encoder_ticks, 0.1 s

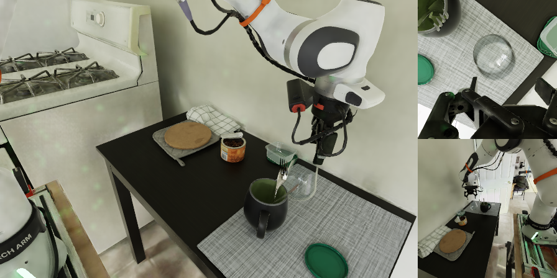R joints -16 32 -6 -96 5 129 30, 640 -238 148, 2 1 -100, 82 57 2, 87. Camera 99 -438 520, 55 63 -54, 75 -66 1
1871,2413,1976,956,2104,3519,2389,87

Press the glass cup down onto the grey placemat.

1880,2375,1968,922,2089,3507,2402,88
